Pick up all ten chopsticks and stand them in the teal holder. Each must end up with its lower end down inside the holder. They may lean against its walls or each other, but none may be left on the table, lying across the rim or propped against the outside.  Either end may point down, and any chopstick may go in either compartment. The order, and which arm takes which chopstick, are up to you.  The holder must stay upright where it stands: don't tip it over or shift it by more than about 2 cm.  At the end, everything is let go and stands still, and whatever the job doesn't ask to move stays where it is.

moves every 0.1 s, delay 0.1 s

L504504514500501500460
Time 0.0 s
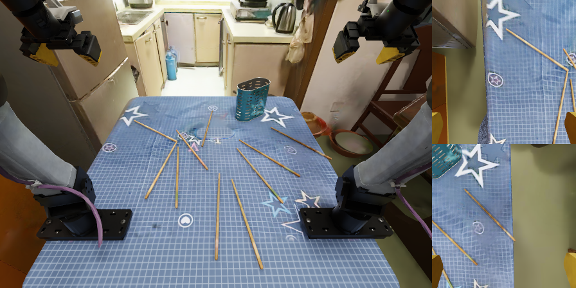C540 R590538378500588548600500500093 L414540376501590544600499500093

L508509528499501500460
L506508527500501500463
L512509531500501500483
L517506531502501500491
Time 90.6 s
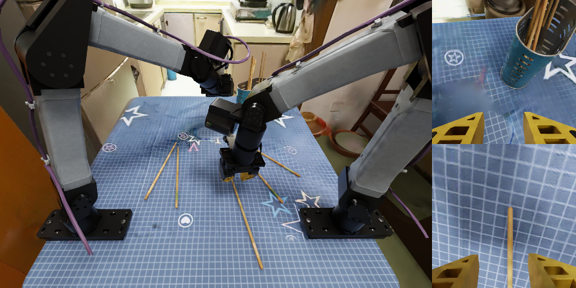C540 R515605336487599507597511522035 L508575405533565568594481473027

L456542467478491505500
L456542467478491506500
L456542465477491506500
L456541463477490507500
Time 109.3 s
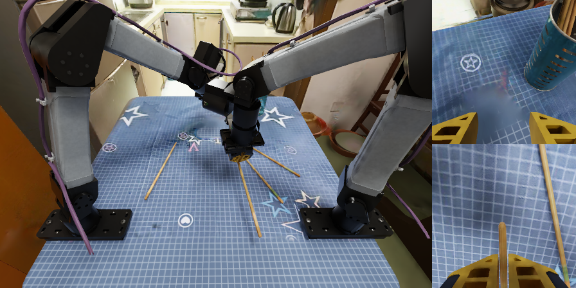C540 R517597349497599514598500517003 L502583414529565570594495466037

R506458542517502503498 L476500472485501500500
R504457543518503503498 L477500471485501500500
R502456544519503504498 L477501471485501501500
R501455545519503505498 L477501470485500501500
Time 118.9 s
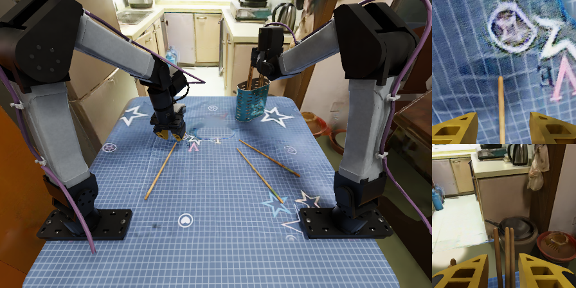C540 R547554449519511598598503481020 L465605380507599511598496479037

R495518500
R497505490496499498500
R499488480495498497500
R497470473494494497500
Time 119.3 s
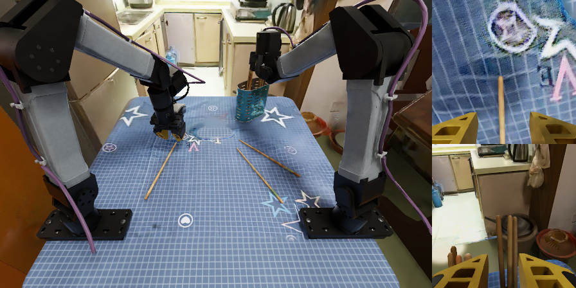C540 R546559448519514597598501481020 L465605380507599511598496479037

R493452469494489497500
R488458467491486498500
R484478466486484497500
R480509467480483496516
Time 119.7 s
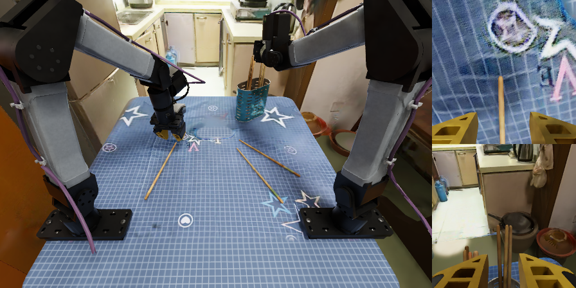C540 R546546438512518598599499488020 L465605380507599511598496479037

R478527466476483496516
R483527471479487497509
R484529468479488498500
R485530466479489499500
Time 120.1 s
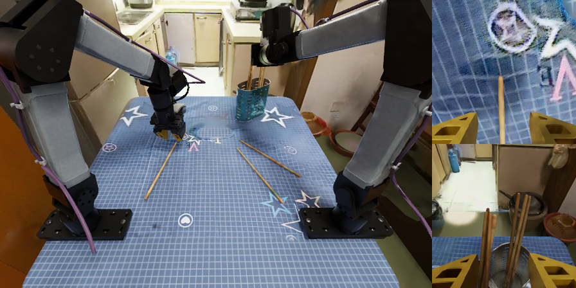C540 R540554431501537593600493502035 L465605380507599511598496479037

R486525468482490500500
R487526466482490500500
R487528464481491500500
R488525466483492500500
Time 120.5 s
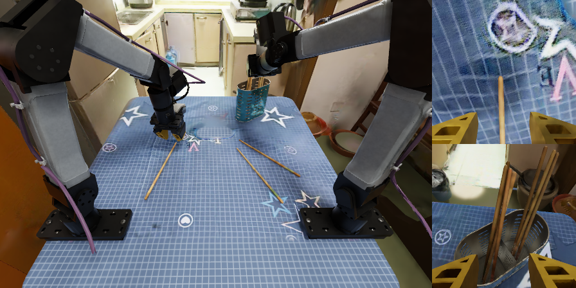C540 R537562424495551586599492510036 L465605380507599511598496479037

R488527464482492500500
R490529462481492499500
R491528462481493499500
R491529461480493499500
